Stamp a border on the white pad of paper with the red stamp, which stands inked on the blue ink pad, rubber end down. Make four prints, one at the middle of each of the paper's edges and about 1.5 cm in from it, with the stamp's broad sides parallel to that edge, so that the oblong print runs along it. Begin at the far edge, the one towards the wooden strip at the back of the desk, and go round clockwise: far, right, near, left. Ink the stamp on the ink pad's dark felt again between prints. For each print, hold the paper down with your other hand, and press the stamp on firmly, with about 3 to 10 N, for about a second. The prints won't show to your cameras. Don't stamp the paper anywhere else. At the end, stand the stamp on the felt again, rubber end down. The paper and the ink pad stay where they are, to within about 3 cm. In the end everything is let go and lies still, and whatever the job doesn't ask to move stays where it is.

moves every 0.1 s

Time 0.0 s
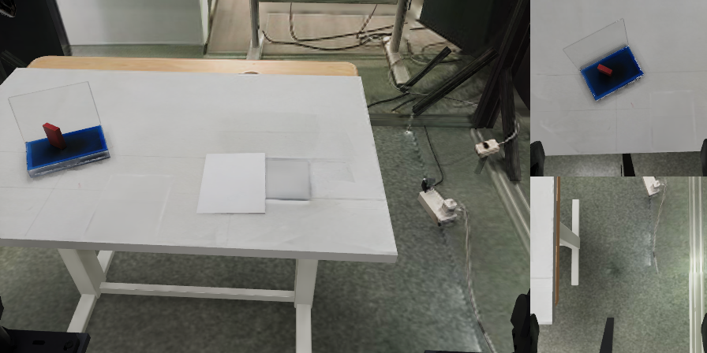C543 R588557373502589546600501495098 L413554381504587550600499494098

R495502502501498501500 L500502501500498500500
R490505503501496501500 L500504503501497500500
R476510508503490503483 L499511507502491501500
R464513511506485505483 L499513511504487502500
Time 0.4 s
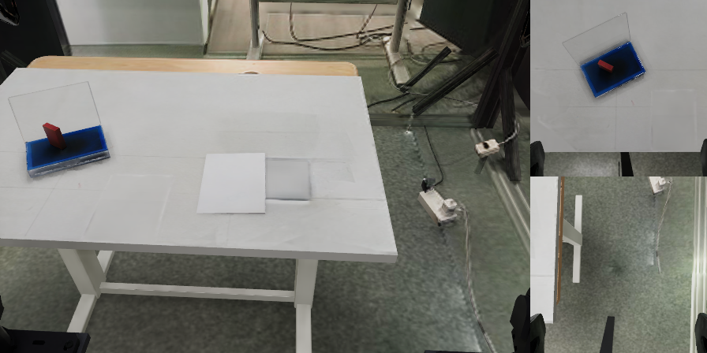C543 R584561374498589545600502500086 L413558382502588547600499498098

R447517517509478509475 L499517516508481503485
R436519521513474511483 L496518522511475504485
R427524527515470513475 L494525526512470505477
R423528530516468514483 L492527530514467505484
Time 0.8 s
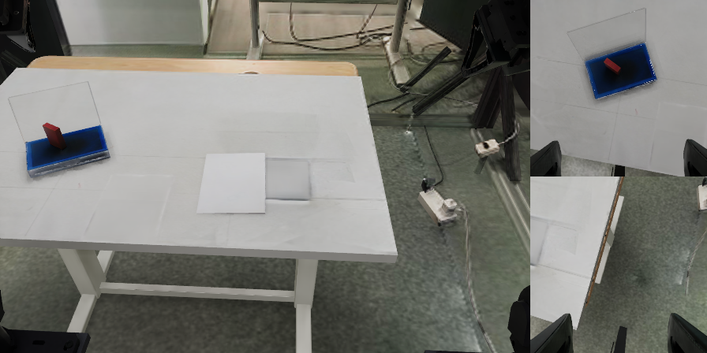C543 R568572377481587545597509522058 L415567384491588548599503513077

R422529533518467515475 L490530531515466505476
R421528534519467516483 L489530531516465505484
R421529536519467516475 L489530532516464506477
R420530537518466517483 L490532533516464506484
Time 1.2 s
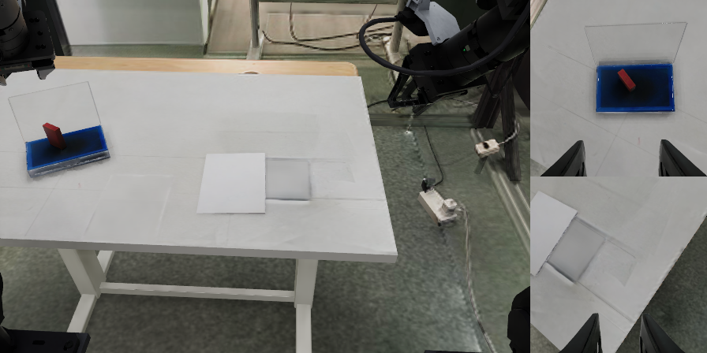C543 R542589384453578541581519556021 L414583391469583547589508545043

R419530536518466517475 L490534531516464506492
R418528534519465518483 L490534529516465506500
R419526531519466518500 L490532527516466506500
R422523528519466518500 L491530525515467506500
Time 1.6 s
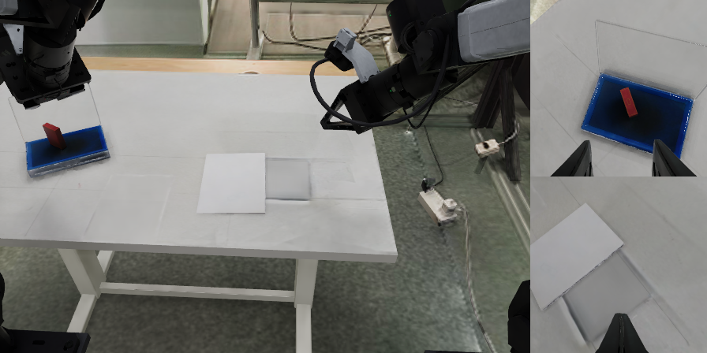C543 R519606393432567529556522580000 L413598399451577540571508570039

R433517523517470517500 L492526520514471505500
R441507522516474516500 L493521516513475505500
R457496518515481513500 L495509514512482504500
R469493512512485511500 L496503513511487504500
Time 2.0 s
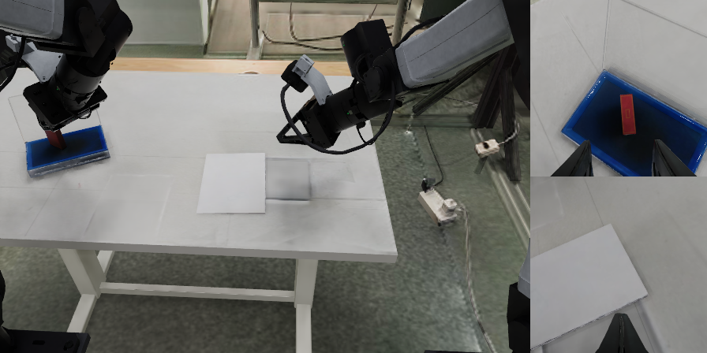C543 R504615398420557519535519592000 L412608402440573533554506584039

R481492506508490508500 L497498510509492504500
R487493503505493506500 L497496507506495503500
R490493501503495505500 L498494505504497503500
R491493500502495504500 L498494504503498503500
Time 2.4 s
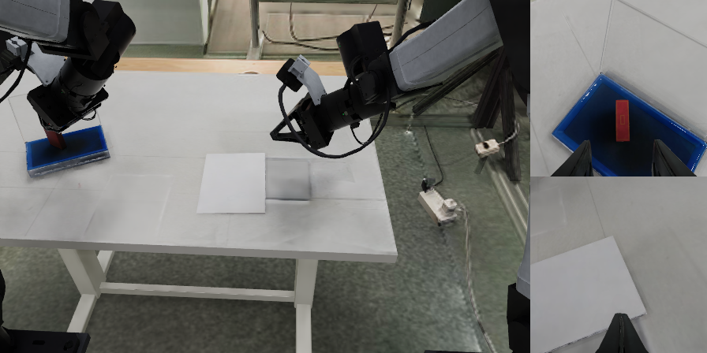C543 R502614399418554518531516594000 L412609403439572534550502587039

R492494499502496504500 L498494504502498504500
R492495499501496503500 L498494504502499504500
R493495499501496503500 L499495503501499503500
R494496499500496503500 L499497501
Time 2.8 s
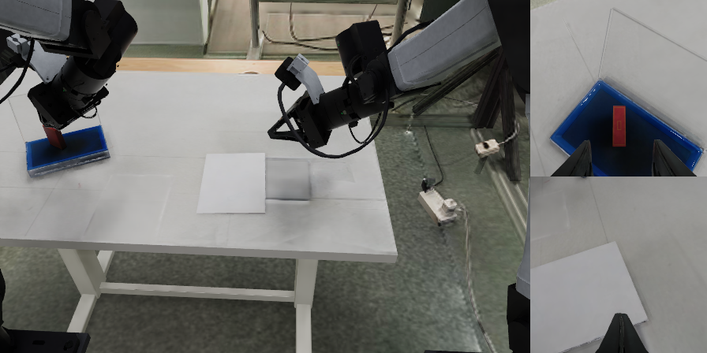C543 R501614399416552517529515595000 L412608404437570534549501587039

R496497499500498502500
R498498499
L500501498
L500501498
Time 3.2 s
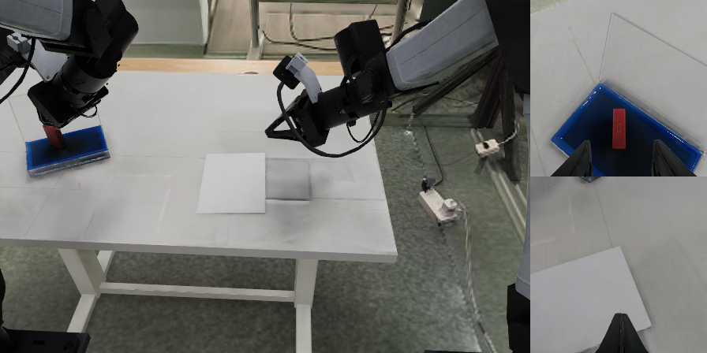C543 R500613399415551516527515595000 L411607404436569534548502588039

hold
hold
hold
R498505501 L499503501
R496510501 L497505501
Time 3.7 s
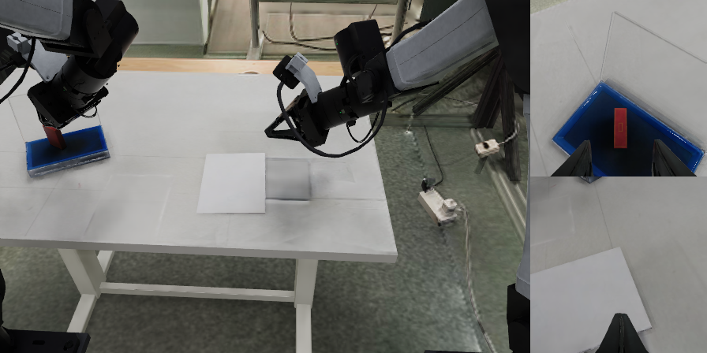C543 R500613399415551516527515595000 L411607404436569534548502588039

R490520502 L493511503
R486527503 L489516505500501500500
R487528503 L488525504
R491524505 L486531503499502500500
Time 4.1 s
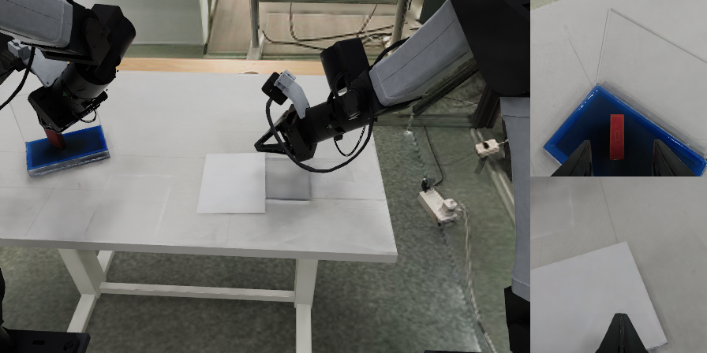C543 R495621398415551513524517596000 L409611405436569534548502587039

R497517507 L490531502
R500513508502503499500 L494527503
R502513506502502499500 L498519503
R503515504501502498500 L499515503
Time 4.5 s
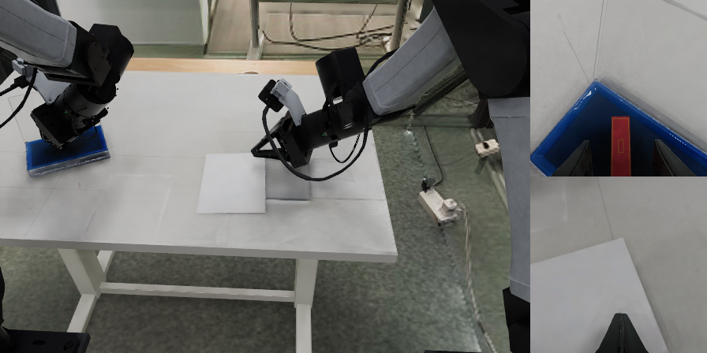C543 R494624399414550513524516596000 L408618406436568535549502587039

R503516504500502498500 L498511501
R503517503500502498500 L498509499
R503516503500502498500 L497508497
R504515503501502498500 L497508496
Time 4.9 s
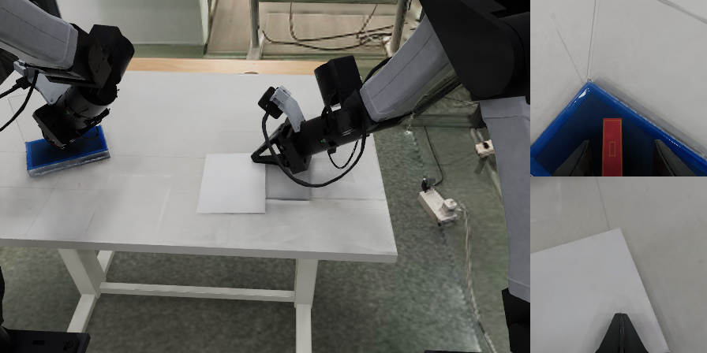C543 R494627399414550513524516596000 L408618407436568536549500587039

R504511502501502498500 L497508496498501499500
R504511501500503498500 L497508496498501499500
R505511500499503497500 L498506497
R505511500499503497500 L499504499
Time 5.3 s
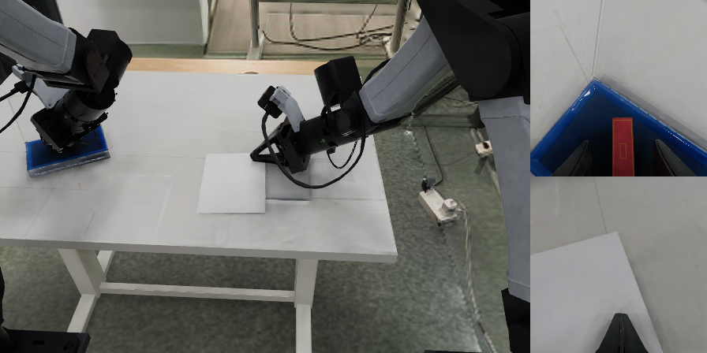C543 R493627400414549514524514596000 L407620406436568535550502587039

R505512499498502497500 L501502500
R505512499498502497500
R505511498498502497500
R505511498498502497500
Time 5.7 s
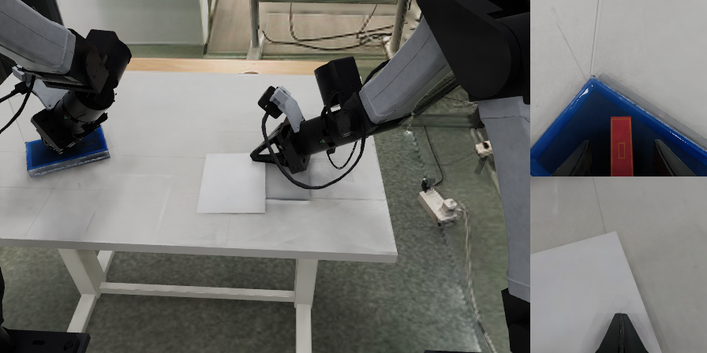C543 R493627400414548515524514596000 L407620406437569536550501586039

R505511498498502497500
R505510498497502497500
R504509498497502497500
R504509497497501497500
R504509497497501497500
R504509498497501498500
R504508498497501498500
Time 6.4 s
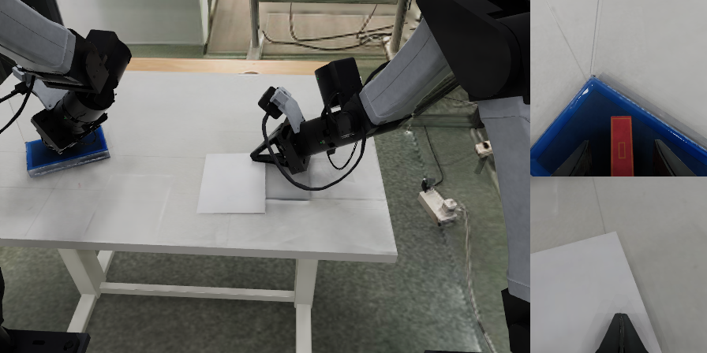C543 R493627400414548515524513596000 L407620406437569536550501586039

R503508498497501498500 L500500500500500500461
R502507497497501498500 L500500500500500500461
R502508497497501498500 L500500500500500500484
R503508498497501498500 L500500500500500500492
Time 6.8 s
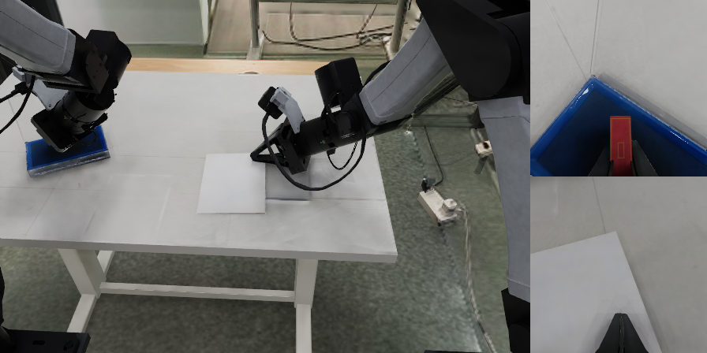C543 R493627400414548515524513596000 L407620406437569536550502586010

R503508498498501498500 L500499500500500500492
R503508498498501498500 L500500500500500500492
R502508497497501498500 L500496500
R503507498497501498500 L500492500
R503508498497501498500 L500481500
R503508498497501498500 L501470500
R502508497497501498500 L505463502501505499492
R502507497497501498500 L511459505503509499492
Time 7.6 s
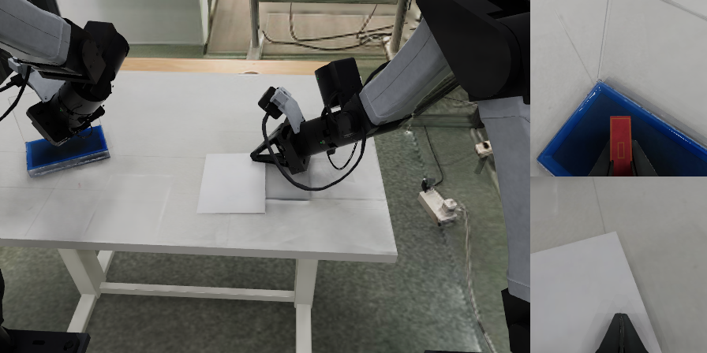C543 R493627400414548515524513596000 L407615405437569535551503586010

R503508498497501498500 L520468504502518499492
R503508498497501498500 L528478503501525500492
R503508498497501498500 L538489502500534500492
R503508497497501498500 L544493504500540500492
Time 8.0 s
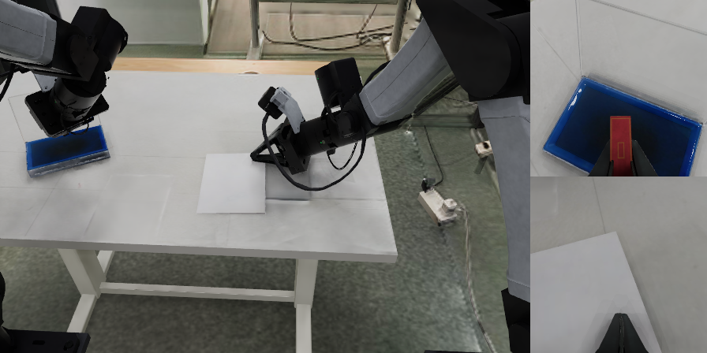C543 R493627400414548515524513596000 L414611403447570548570504571010

R503508498497501498500 L548491508502544499492
R502508497497501498500 L551488512504546498492
R502508497497501498500 L554487513505547498492
R502507497497501498500 L556486513506548497492
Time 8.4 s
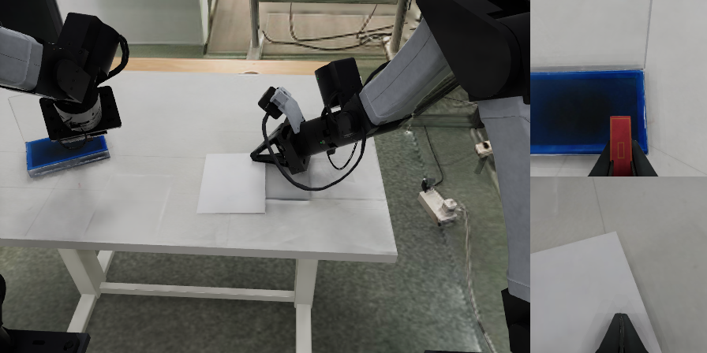C543 R493627400414548515524513596000 L426612402472573562593504536010

R503508498497501498500 L557486511506548497492
R503508498497501498500 L558485510506549497492
R503508498497501498500 L559484509507549497492
R503507498497501498500 L560483507507550497492
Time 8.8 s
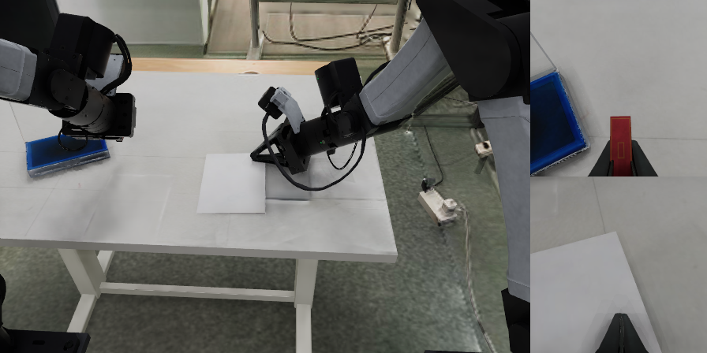C543 R493627400414548515524513596000 L440612403503574567600502493010

R503508498497501498500 L559484505507550496492
R502508498497501498500 L558485503506550496492
R502508497497501498500 L559484504506550496492
R502507497497501498500 L559482506507549495492
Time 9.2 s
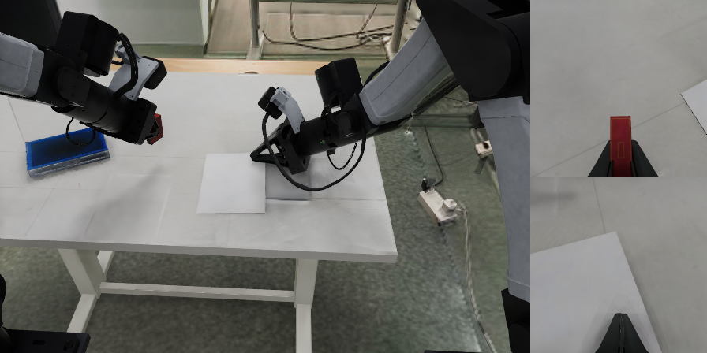C543 R493627400414548515524513596000 L455613402534575557586500449010

R503508498497501498500 L557481504506549495492
R503508498497501498500 L555483500505549495492
R503508498497501498500 L555486497504550495492
R503507498497501498500 L554487493504550495492
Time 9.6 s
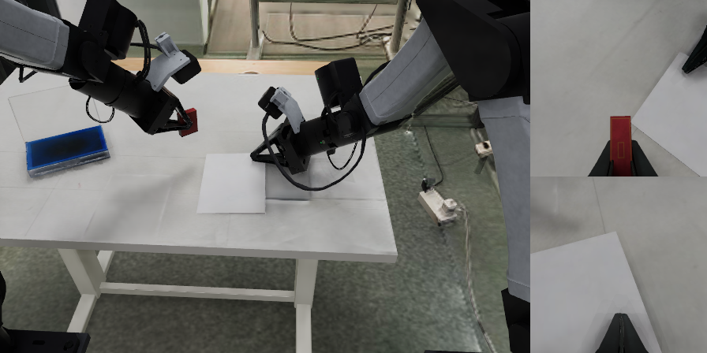C543 R493627400414548515524513596000 L469612405556573538557499418010

R503507498497501498500 L552489490503548495492
R502508497497501498500 L551489487502547495492
R502508497497501498500 L544494485501541495492
R503508497497501498500 L535499485500535494492
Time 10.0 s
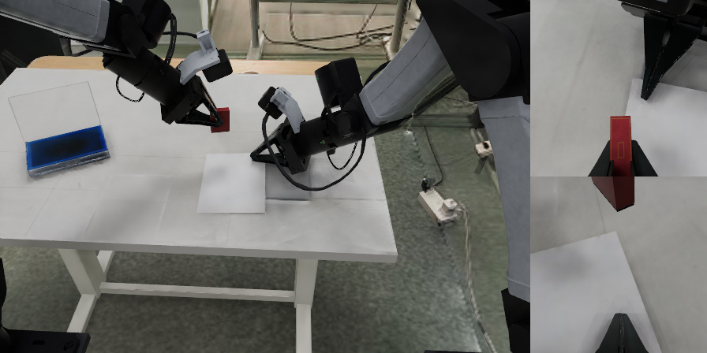C543 R493627400414548515524513596000 L482612405567573513519500402010

R503508498497501498500 L524509484499525495492
R503507498497501498500 L517515487499517495492
R503508497497501498500 L513515491500511494492
R503508497497501498500 L511512495501508494492
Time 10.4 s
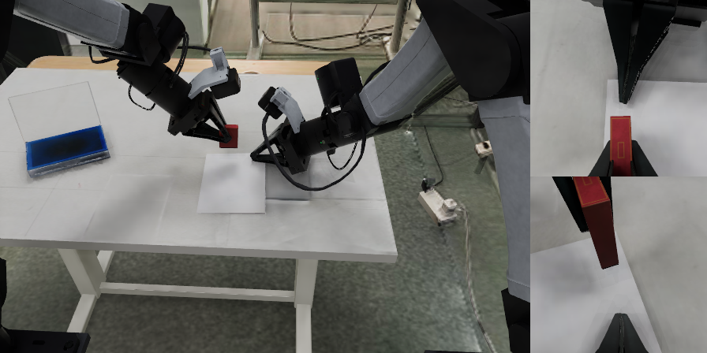C543 R493627400414548515524513596000 L485618402568573502505498400010

R502507497497501498500 L511507497501506494492
R502507498497501498500 L510504497501505494492
R503508498497501498500 L510499498501504494492
R503508498497501498500 L510497497500504494492
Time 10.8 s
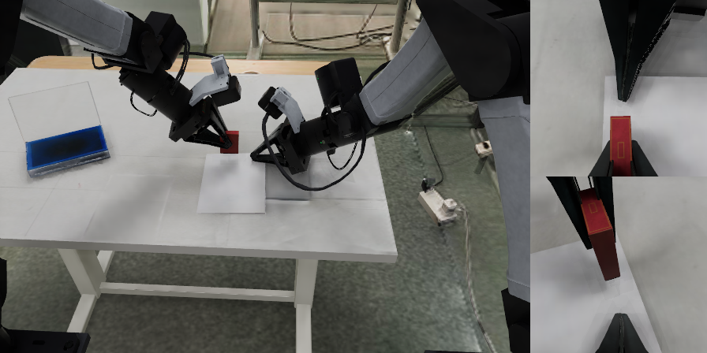C543 R493627400414548515524513596000 L485620402568573501503499400010

R503507498497501498500 L510496497500503494492
R502508497497501498500 L510496497500503494492
R503508497497501498500 L510497497500503494492
R503508497497501498500 L508497497499503495492
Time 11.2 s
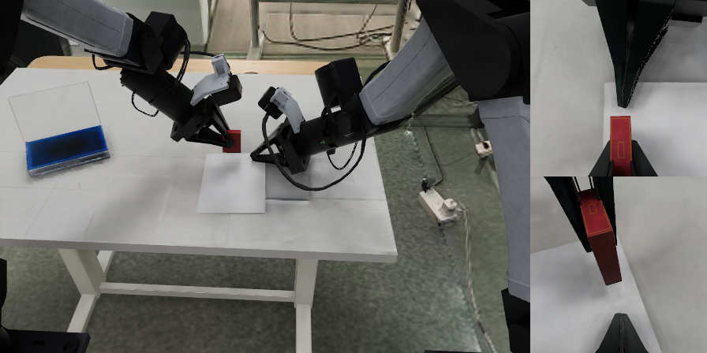C543 R493627400414548515524513596000 L486620402570572501502500400010

R503508498497501498500 L506498497499502497492
R503507498497501498500 L503499498
R503507498497501498500 L501498500
R502508497497501498500
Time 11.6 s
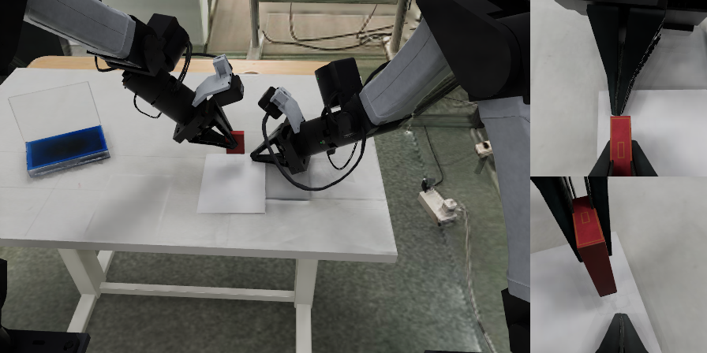C543 R493627400414548515524513596000 L488620401572570499500498400010

R502507497497501498500
R502507497497501498500
R503507498497501498500
R503508498497501498500
R503508498497501498500
R503507498497501498500 L499502502
R503508498497501498500 L499504503
R502508497497501498500 L498507504
R502507497497501498500 L498509504
R502507497497501498500 L498510505
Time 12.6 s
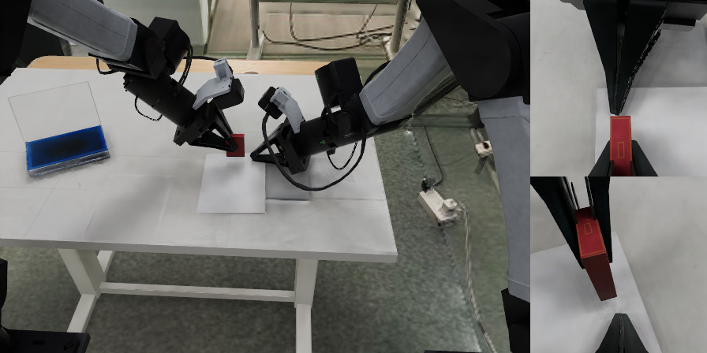C543 R493627400414548515524513596000 L488622401572570498500498400010

R503508498497501498500 L499510504
R503508498497501498500 L499510503
R503507498497501498500 L499511502
R503508498497501498500 L498513501
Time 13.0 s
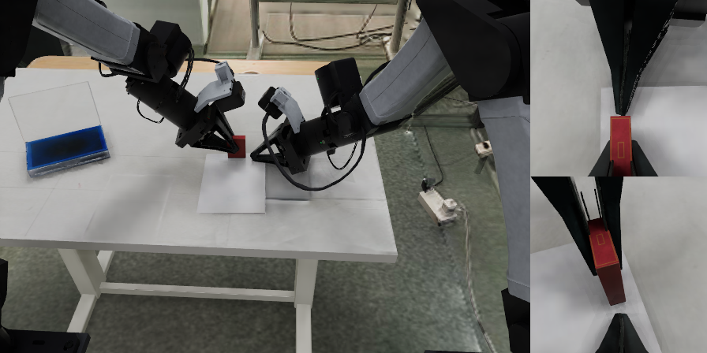C543 R493627400414548515524513596000 L488623402572569499500499400010

R503507498497501498500 L497516499
R503507497497501498500 L494518497498499503492
R502508497497501498500 L492520494496499505492
R502507497497501498500 L491521494496498506492
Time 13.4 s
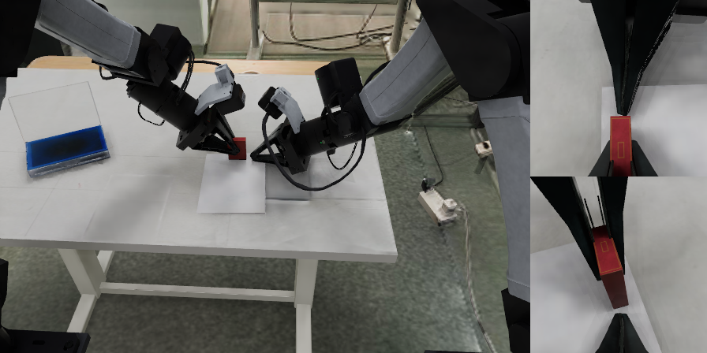C543 R494627400414548515524513596000 L488624402572569499499500400010

R503508497497501498500 L491521494496498506492
R503507498497501498500 L491521494496498506492
R503508498497501498500 L490521494496498506492
R503508497497501498500 L490521494496498506492
R503508497497501498500 L490521494496498506492
R502508497497501498500 L491520494496498506492
R502508497497501498500 L491520494495498506492
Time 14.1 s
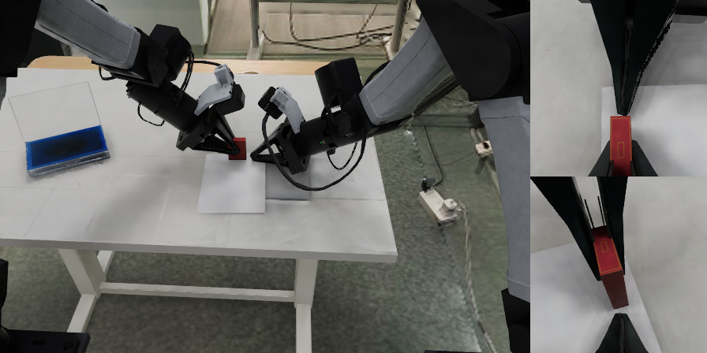C543 R494627400414548515524513596000 L488624402573569499499500400010

R503507498497501498500 L491520494495498506492
R503507498497501498500 L490520494496498506492
R503508498497501498500 L493515496497498505492
R502508497497501498500 L495509498498499503492
R503508497497501498500 L496499498498499502492
R503507498497501498500 L497489499
R503507498497501498500 L495473499499498502492
R503507498497501498500 L493457499
R502507497497501498500 L482450503501494501492
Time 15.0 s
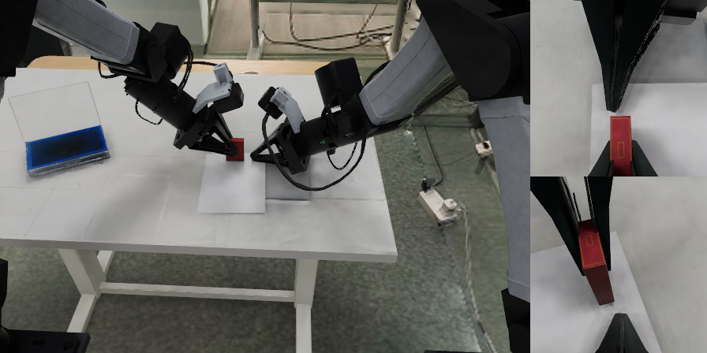C543 R494627400414548515524513596000 L487622400572570496499495400010

R502507497497501498500 L473445506504491500492
R502507497497501498500 L453457508504485500492
R503508498497501498500 L438473507502481500492
R503507498497501498500 L425488503499477501492
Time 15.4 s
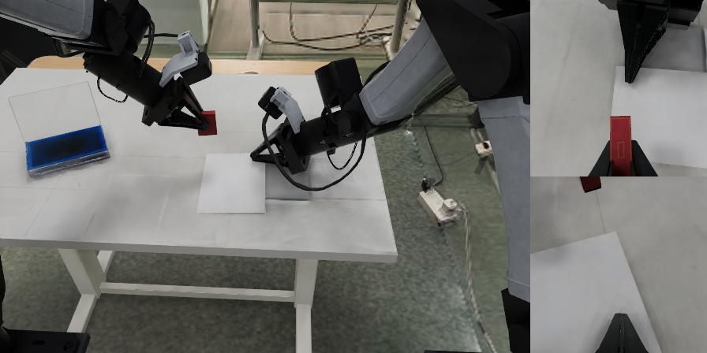C543 R494627400414548515524513596000 L473611402572569508513498401010

R503507498497501498500 L420493504500475501492
R503507498497501498500 L419490505502474501492
R503508498497501498500 L419487508504474501492
R503508497497501498500 L420486509505475501492
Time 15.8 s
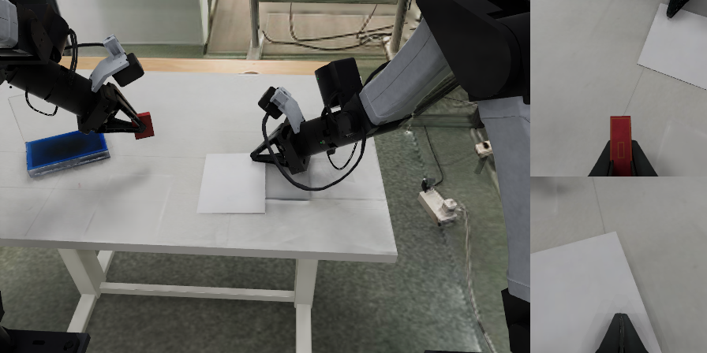C543 R494627400414548515524513596000 L445612403566570526541495409010

R502508497497501498500 L419488509504475501492
R502508497497501498500 L425493506504477501492
R503508498497501498500 L430496504504479501492
R503508498497501498500 L446502503504484502492
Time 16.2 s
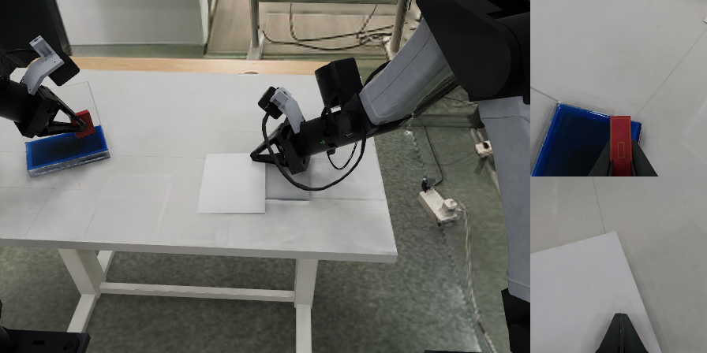C543 R494627400414548515524513596000 L420613404557570542564495423010

R503507498497501498500 L457505504504487502492
R503507497497501498500 L474510504504493502492
R503507497497501498500 L484514503503496502492
R502507497497501498500 L492515502502498501492
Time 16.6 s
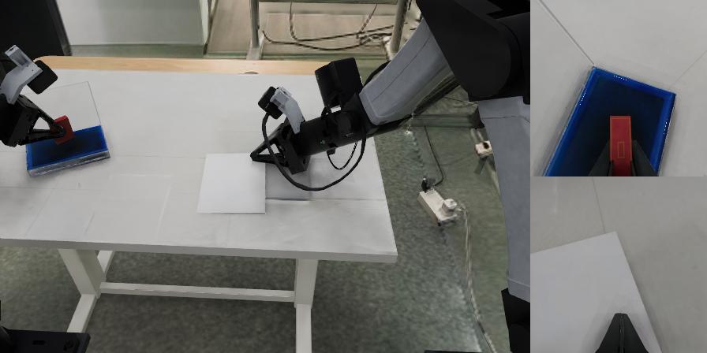C543 R494627400414548515524513596000 L413617405553570548569496428010

R503508497497501498500 L494511503503498502492
R503508498497501498500 L494508503503499502492
R503507498497501498500 L494507504503499502492
R502508497497501498500 L494508503502499502492
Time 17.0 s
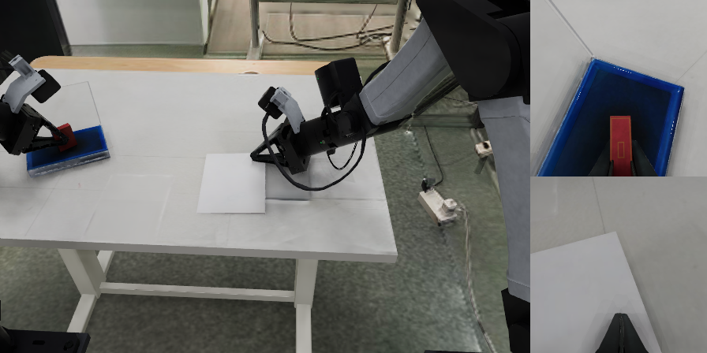C543 R494627400414548515524513596000 L412620405553570548569497428010

R502507497497501498500 L495510502
R503507498497501498500 L495513497499498502492
R503508498497501498500 L495518493496497502492
R503507498497501498500 L494521489493497503492
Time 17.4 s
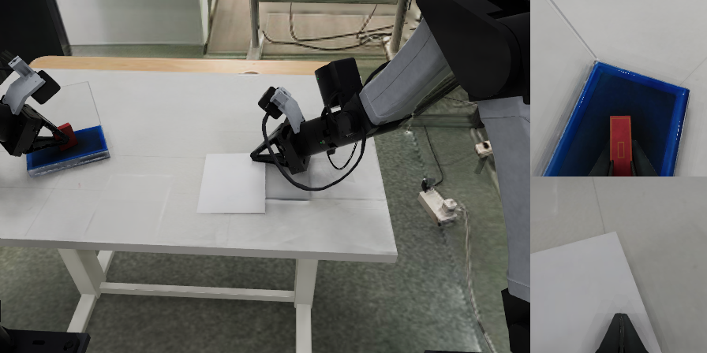C543 R494627400414548515524513596000 L412620406554568550569499428010

R503507497497501498500 L494524487490496504492
R503508497497501498500 L494524487490497504492
R502508497497501498500 L495523487490497503492
R502507497497501498500 L495523487490497503492
R503508498497501498500 L495523487490497503492
R503508498497501498500 L495523487490497503492
R503508498497501498500 L495523487490497504492
R503507497497501498500 L495523487490497504492
R503508497497501498500 L495523487490497504492
R502507497497501498500 L495516491494497503492
R503508497497501498500 L495510496497498502492
R503507498497501498500 L496500497498498502492
R503508498497501498500 L496492498498498502492
R502508497497501498500 L498478498498497502492
R502507497497501498500 L501465497498497502492
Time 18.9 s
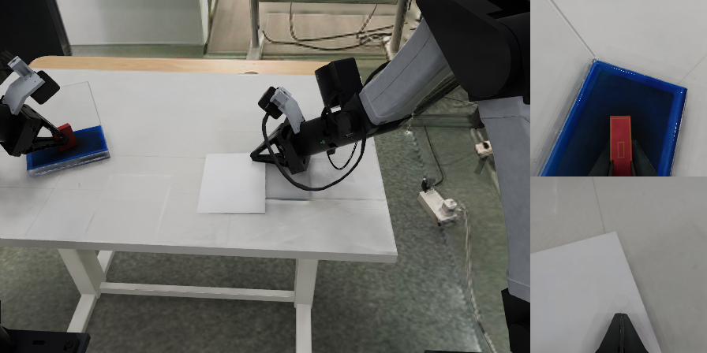C543 R494627400414548515524513596000 L412620405554569549570497428010

R503507497497501498500 L513459496500493503492
R503508498497501498500 L524458497502490502492
R503507498497501498500 L546471493501485502492
R503508497497501498500 L557486489499480500492
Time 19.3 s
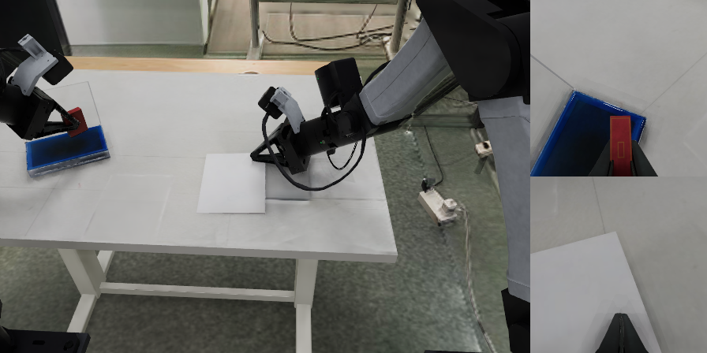C543 R494627400414548515524513596000 L424611401550570551573499431010

R503507498497501498500 L564493490500474500492
R503507497497501498500 L563489496503469500492
R503508497497501498500 L562484502506465500492
R502508497497501498500 L560481506508462499492
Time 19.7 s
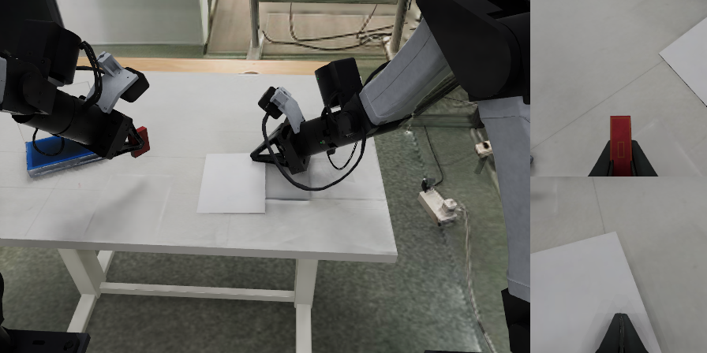C543 R494627400414548515524513596000 L452613392540575553581498441010

R503507497497501498500 L558481507508459498492
R503508497497501498500 L556482506508457498492
R503508498497501498500 L556481508508457497492
R503508497497501498500 L558478509510457496492
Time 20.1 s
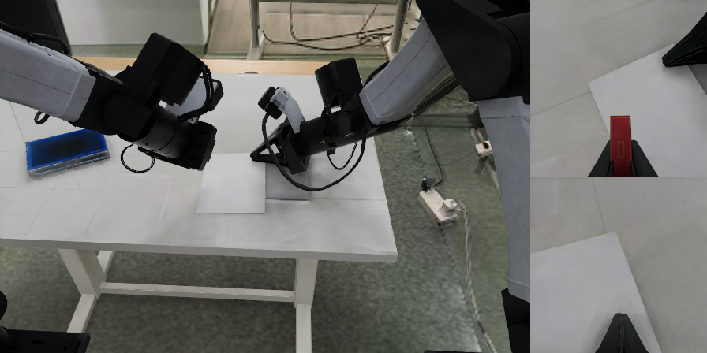C543 R494627400414548515524513596000 L475614388525576560591502459010

R503507497497501498500 L548480507510460496492
R503508497497501498500 L538486504509464497492
R503508497497501498500 L518496504508470498492
R503508497497501498500 L507504505507476499492
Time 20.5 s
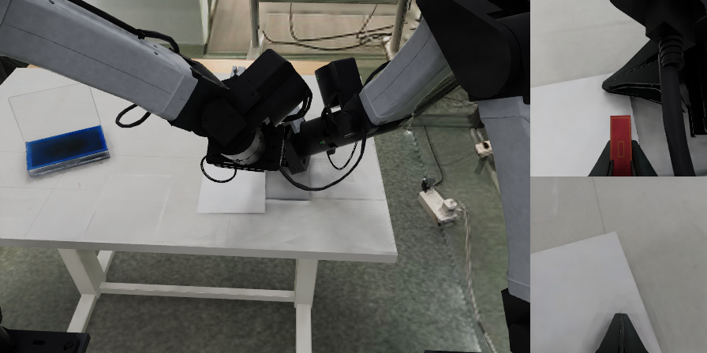C543 R494627400414548515524513596000 L496614386508574567599502486010

R502508497497501498500 L496510506507482499492
R502507497497501498500 L494510508507487499492
R503508498497501498500 L496503508507491498492
R503508498497501498500 L498499508507494497492
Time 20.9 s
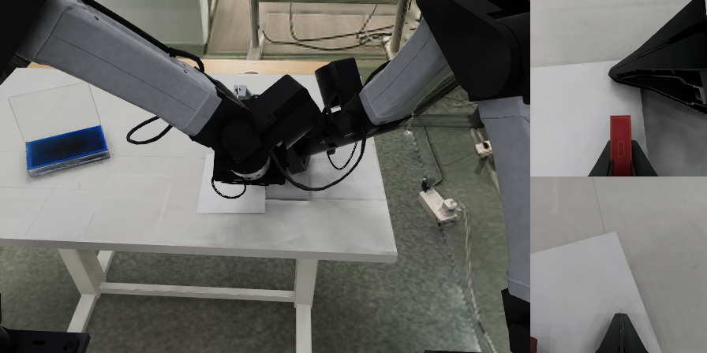C543 R494627400414548515524513596000 L495621386501574568600503495010

R503507498497501498500 L497498507507495497492
R502507497497501498500 L497498507507495498492
R503508497497501498500 L497500507507495499492
R503508498497501498500 L497500507506495499492
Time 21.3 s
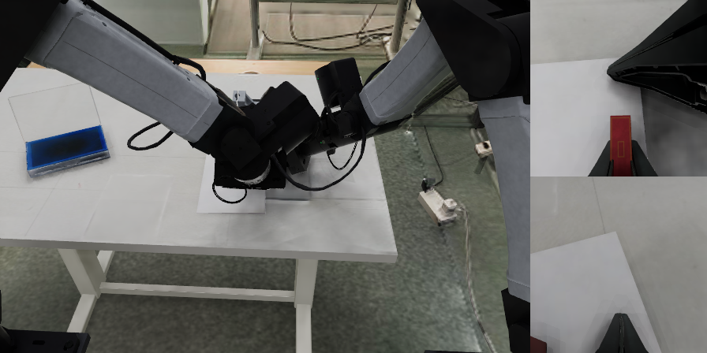C543 R494627400414548515524513596000 L495623387501573568600502496010

R503508498497501498500 L496501506506496499492
R503508497497501498500 L496501506506496499492
R502507497497501498500 L496502506506496499492
R502508497497501498500 L496505505505496500492
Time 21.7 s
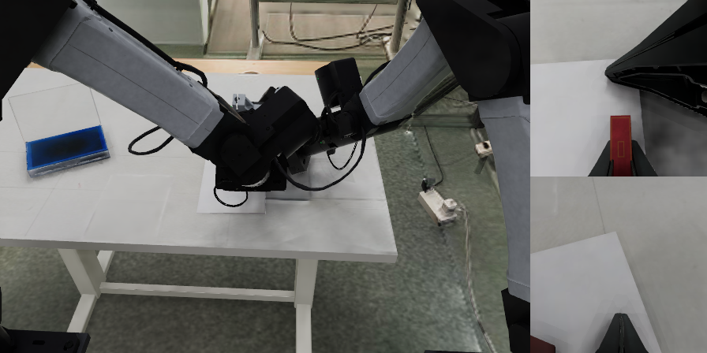C543 R494627400414548515524513596000 L496624387502572570600501496010

R503508497497501498500 L495506504504496501492
R503507498497501498500 L494508502503497501492
R503507498497501498500 L492509500501497502492
R503507497497501498500 L491509499500497502492
